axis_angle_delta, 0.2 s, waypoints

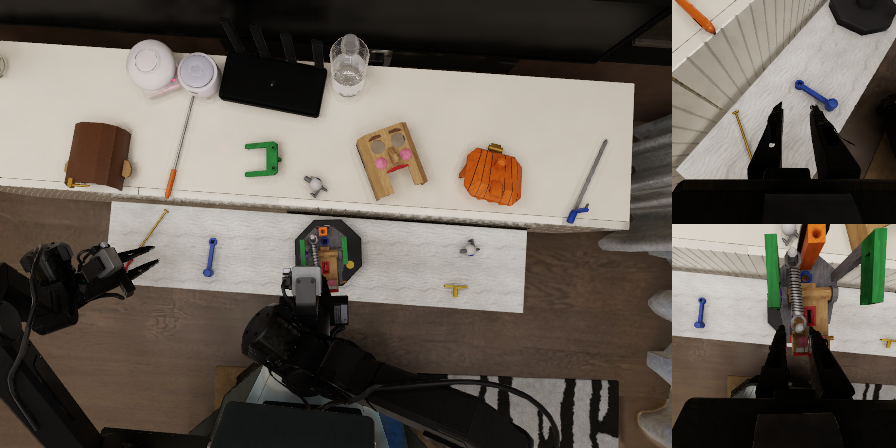R 317 0 161, 61 6 -79, 9 -100 0, 18. L 331 349 -1, 48 -69 -55, -80 -59 4, 26. Camera 384 -34 870, 5 1 -100, 8 -100 -1

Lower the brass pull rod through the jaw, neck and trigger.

right position: 0.0 0.0 0.0; gripper: 1.8
left position: -1.3 3.1 -1.9; rotation: 0.41 0.36 0.84 5.8; gripper: 2.6
